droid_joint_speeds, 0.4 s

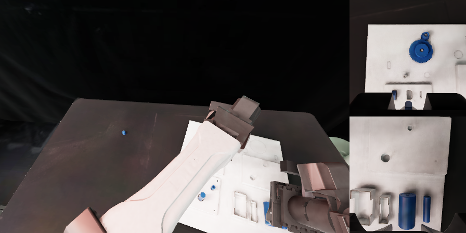R joints 4 77 51 -47 4 14, 235 -237 60, 28 -6 -96, -19 -98 0, 47. L joints -40 132 126 -60 -10 -24, 399 -69 94, 42 -13 -90, -25 -97 2, 9. Camera 192 55 550, 63 0 -78, 4 -100 2

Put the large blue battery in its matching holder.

[-0.01, 0.00, 0.00, 0.00, -0.01, -0.01, 0.36, 0.00, -0.01, -0.13, 0.13, 0.00, 0.00, 1.00]
